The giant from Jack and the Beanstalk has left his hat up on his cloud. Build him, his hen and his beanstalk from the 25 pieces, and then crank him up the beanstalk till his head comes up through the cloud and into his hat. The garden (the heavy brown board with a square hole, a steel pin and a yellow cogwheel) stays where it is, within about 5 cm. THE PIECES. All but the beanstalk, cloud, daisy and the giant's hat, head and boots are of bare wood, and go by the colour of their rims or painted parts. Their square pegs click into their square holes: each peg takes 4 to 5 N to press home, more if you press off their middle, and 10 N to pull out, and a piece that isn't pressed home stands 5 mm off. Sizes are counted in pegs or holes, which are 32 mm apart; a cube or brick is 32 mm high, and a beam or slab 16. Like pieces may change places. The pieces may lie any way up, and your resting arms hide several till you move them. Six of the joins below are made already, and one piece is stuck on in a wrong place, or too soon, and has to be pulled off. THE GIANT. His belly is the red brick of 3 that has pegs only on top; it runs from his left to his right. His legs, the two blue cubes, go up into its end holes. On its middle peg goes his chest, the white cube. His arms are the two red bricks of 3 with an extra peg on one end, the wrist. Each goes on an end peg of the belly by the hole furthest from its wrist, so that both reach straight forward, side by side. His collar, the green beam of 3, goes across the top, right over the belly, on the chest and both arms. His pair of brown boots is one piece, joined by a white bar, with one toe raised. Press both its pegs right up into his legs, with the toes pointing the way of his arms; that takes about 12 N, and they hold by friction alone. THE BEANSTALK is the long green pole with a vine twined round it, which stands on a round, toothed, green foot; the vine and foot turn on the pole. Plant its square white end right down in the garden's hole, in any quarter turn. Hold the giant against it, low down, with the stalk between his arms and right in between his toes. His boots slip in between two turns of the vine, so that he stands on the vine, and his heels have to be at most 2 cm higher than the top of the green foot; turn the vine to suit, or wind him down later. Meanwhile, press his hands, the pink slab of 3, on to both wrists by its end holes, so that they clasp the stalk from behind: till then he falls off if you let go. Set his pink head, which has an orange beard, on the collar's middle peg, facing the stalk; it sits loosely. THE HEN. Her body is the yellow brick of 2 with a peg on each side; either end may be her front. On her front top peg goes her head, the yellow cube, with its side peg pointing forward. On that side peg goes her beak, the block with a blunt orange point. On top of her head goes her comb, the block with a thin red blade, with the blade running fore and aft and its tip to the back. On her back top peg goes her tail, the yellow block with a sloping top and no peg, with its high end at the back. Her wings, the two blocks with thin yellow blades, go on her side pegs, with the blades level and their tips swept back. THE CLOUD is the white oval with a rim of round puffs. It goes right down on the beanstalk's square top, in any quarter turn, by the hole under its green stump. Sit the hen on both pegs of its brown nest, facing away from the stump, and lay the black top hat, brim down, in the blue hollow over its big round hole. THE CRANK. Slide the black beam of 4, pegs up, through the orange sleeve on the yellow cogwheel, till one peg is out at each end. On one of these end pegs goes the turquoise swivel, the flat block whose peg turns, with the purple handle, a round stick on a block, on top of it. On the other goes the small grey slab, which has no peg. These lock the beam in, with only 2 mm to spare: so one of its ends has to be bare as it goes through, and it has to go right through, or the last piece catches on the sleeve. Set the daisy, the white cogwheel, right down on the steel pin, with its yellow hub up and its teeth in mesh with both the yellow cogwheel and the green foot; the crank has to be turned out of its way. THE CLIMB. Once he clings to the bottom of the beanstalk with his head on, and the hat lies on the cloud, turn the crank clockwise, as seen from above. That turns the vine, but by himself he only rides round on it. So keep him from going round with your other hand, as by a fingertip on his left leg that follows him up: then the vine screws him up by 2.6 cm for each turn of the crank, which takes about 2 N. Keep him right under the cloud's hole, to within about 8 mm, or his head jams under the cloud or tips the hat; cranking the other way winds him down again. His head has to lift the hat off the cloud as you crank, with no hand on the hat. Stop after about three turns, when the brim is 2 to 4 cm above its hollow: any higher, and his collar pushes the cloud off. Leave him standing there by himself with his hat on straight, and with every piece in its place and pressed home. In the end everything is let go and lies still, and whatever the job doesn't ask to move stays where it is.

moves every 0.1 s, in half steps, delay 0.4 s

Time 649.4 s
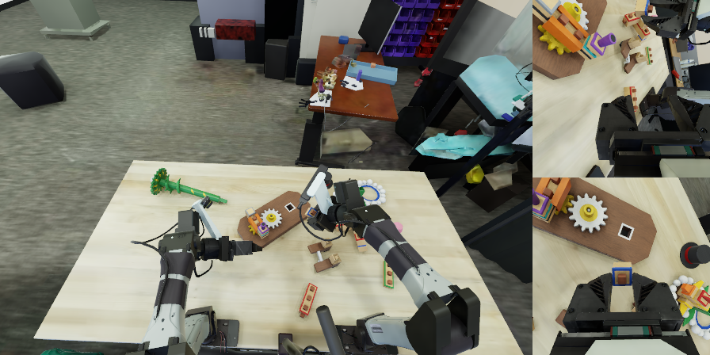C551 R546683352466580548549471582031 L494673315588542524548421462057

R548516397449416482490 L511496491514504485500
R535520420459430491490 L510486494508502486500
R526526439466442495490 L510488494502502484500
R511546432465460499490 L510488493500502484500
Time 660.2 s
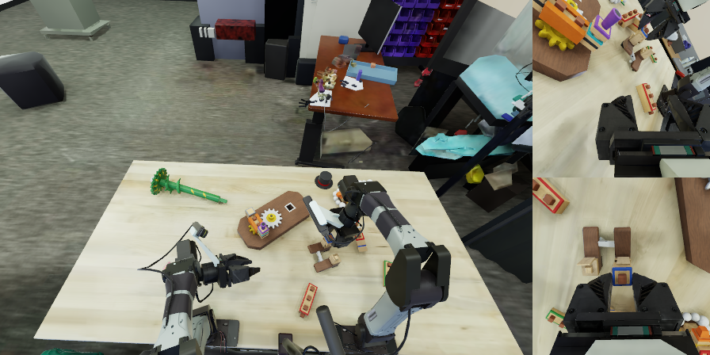C551 R561697333476597491468501595031 L494686308591529530541428444057

L503494497498500493500
L505496495496500493500
L505496495496500493500
L504496495496500493500
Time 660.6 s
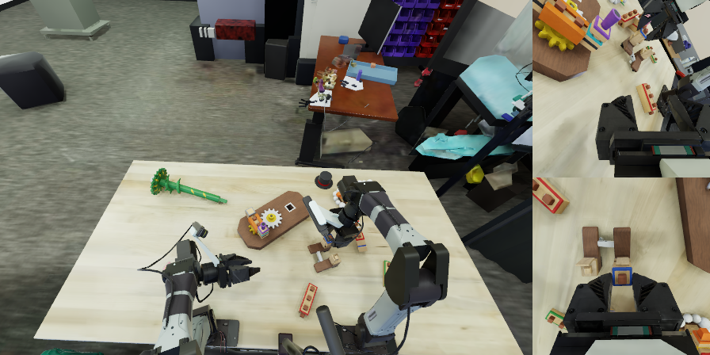C551 R561698333476597490468502595031 L494685308591529530542429444057

L504496495496500493500
L505496495496502493500
L505496497498502493500
L503496497498500493500
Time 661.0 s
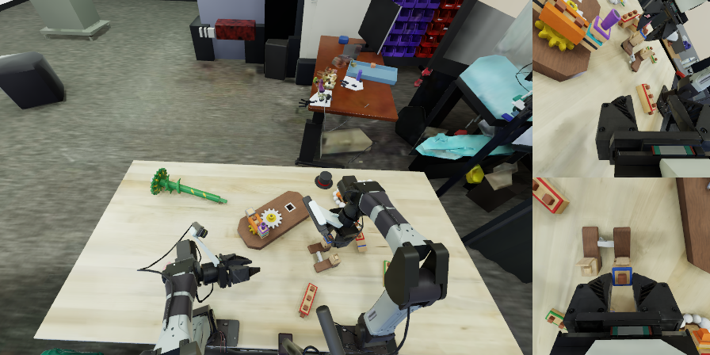C551 R561698333476597490468502595031 L494685308591529530542429444057

L503496497498500493500
L505494497498500493500
L505494497498500493500
L504494495498500493500
L504496495498502493500
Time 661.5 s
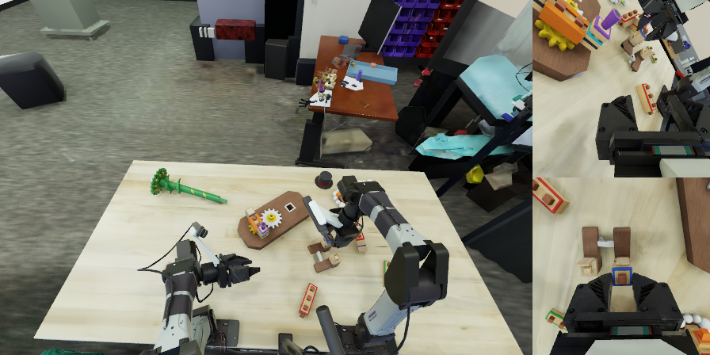C551 R561698333476597490468502595031 L494685308591529530542428444057

L505496495498502493500
L503496497498500493500
L503494497498500493500
L505494497498500493500
L505494497498500493500
